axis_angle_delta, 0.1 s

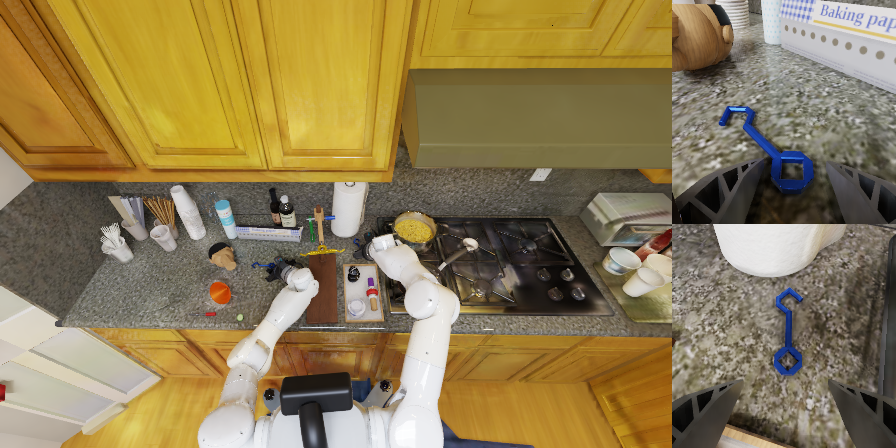R 697 -205 54, 57 13 -81, 22 -98 -1, 60. L 684 216 7, 68 55 -50, 63 -78 0, 43. Camera -87 -37 1111, 67 -4 -74, -6 -100 -1

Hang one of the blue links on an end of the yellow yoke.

right position: 0.0 0.0 0.0
left position: 0.3 0.4 -0.3; rotation: 0.98 0.11 0.16 0.1; gripper: 0.0
